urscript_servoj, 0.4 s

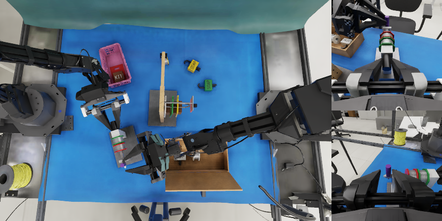R joints 17 24 21 -10 -35 9, -186 95 143, -35 91 -21, 94 35 -1, 25. L joints 26 8 48 -73 72 145, -63 155 113, -88 -31 -36, -33 94 -1, 18. Camera -132 -15 771, 19 0 -98, 2 -100 1
servoj([0.3016, 0.4260, 0.3627, -0.1660, -0.6189, 0.1573]) # right
rq_move(156) # right
servoj([0.4571, 0.1318, 0.8332, -1.2802, 1.2557, 2.5336]) # left
rq_move(186) # left

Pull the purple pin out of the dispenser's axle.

servoj([0.2948, 0.4513, 0.3142, -0.1759, -0.6026, 0.1617]) # right
rq_move(161) # right
rq_move(199) # left
